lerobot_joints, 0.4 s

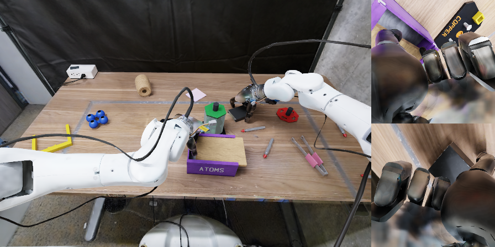R joints -12 -37 -49 -63 -59 28 24, 674 -223 16, 7 -17 -98, -91 -41 0, 86, tips -34 -113 242, -33 -218 241, -3 -138 146, 20 -138 142, 36 -148 131. L joints 15 40 88 -129 65 63 -50, 439 4 80, 1 1 -100, 100 -5 1, 42, tips -31 142 231, -33 193 231, -6 148 137, 11 154 130, 27 162 117. Camera 30 23 631, 68 1 -73, 1 -100 -1
{"right_j1.pos": -11.7, "right_j2.pos": -37.4, "right_j3.pos": -49.5, "right_j4.pos": -62.6, "right_j5.pos": -58.6, "right_j6.pos": 27.8, "right_j7.pos": 23.8, "right_grip.pos": 90, "right_thumb_x.pos": -34.2, "right_thumb_y.pos": -113.3, "right_thumb_z.pos": 241.7, "right_index_x.pos": -32.6, "right_index_y.pos": -218.2, "right_index_z.pos": 241.4, "right_middle_x.pos": -3.0, "right_middle_y.pos": -138.4, "right_middle_z.pos": 145.9, "right_ring_x.pos": 20.1, "right_ring_y.pos": -137.6, "right_ring_z.pos": 141.8, "right_little_x.pos": 36.1, "right_little_y.pos": -147.8, "right_little_z.pos": 130.5, "left_j1.pos": 15.2, "left_j2.pos": 39.7, "left_j3.pos": 87.8, "left_j4.pos": -128.8, "left_j5.pos": 65.1, "left_j6.pos": 63.2, "left_j7.pos": -49.5, "left_grip.pos": 44, "left_thumb_x.pos": -31.4, "left_thumb_y.pos": 142.1, "left_thumb_z.pos": 230.5, "left_index_x.pos": -33.0, "left_index_y.pos": 193.5, "left_index_z.pos": 231.5, "left_middle_x.pos": -6.0, "left_middle_y.pos": 148.2, "left_middle_z.pos": 136.8, "left_ring_x.pos": 10.7, "left_ring_y.pos": 154.4, "left_ring_z.pos": 130.5, "left_little_x.pos": 27.2, "left_little_y.pos": 162.1, "left_little_z.pos": 117.4}

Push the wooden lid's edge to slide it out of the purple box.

{"right_j1.pos": -11.7, "right_j2.pos": -37.4, "right_j3.pos": -49.5, "right_j4.pos": -62.6, "right_j5.pos": -58.6, "right_j6.pos": 27.8, "right_j7.pos": 23.8, "right_grip.pos": 94, "right_thumb_x.pos": -33.8, "right_thumb_y.pos": -114.2, "right_thumb_z.pos": 241.9, "right_index_x.pos": -32.6, "right_index_y.pos": -218.2, "right_index_z.pos": 241.4, "right_middle_x.pos": -3.0, "right_middle_y.pos": -138.4, "right_middle_z.pos": 145.9, "right_ring_x.pos": 20.1, "right_ring_y.pos": -137.6, "right_ring_z.pos": 141.8, "right_little_x.pos": 36.1, "right_little_y.pos": -147.8, "right_little_z.pos": 130.5, "left_j1.pos": 16.3, "left_j2.pos": 27.6, "left_j3.pos": 87.6, "left_j4.pos": -120.5, "left_j5.pos": 72.7, "left_j6.pos": 63.6, "left_j7.pos": -56.9, "left_grip.pos": 43, "left_thumb_x.pos": -31.4, "left_thumb_y.pos": 142.1, "left_thumb_z.pos": 230.5, "left_index_x.pos": -33.0, "left_index_y.pos": 193.6, "left_index_z.pos": 231.5, "left_middle_x.pos": -6.0, "left_middle_y.pos": 148.2, "left_middle_z.pos": 136.8, "left_ring_x.pos": 10.7, "left_ring_y.pos": 154.4, "left_ring_z.pos": 130.5, "left_little_x.pos": 27.2, "left_little_y.pos": 162.1, "left_little_z.pos": 117.4}
